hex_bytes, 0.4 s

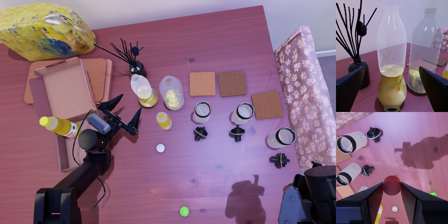R 234 596 -57, -5 98 17, -29 15 -95, 28. L -223 714 225, 60 0 80, 80 0 -60, 87. Camera 851, -12 96 25, 99 12 0

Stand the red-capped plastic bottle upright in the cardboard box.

8027FC8077FA805800FFF7F77F69267FD7FB7F100D
